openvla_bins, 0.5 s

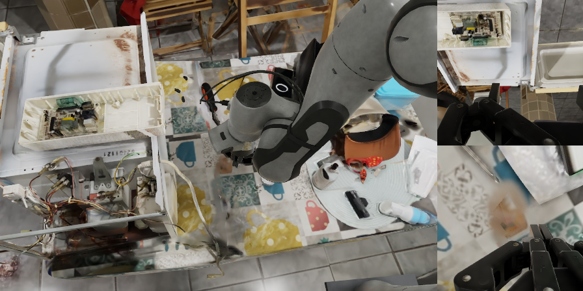R 54 50 925, -5 45 89, 90 40 -15, 6. L -429 -87 386, -6 -4 100, -100 7 -6, 89. Camera 904, 4 -45 -89

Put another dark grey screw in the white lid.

173 142 124 126 149 169 1 128 128 128 128 128 128 255
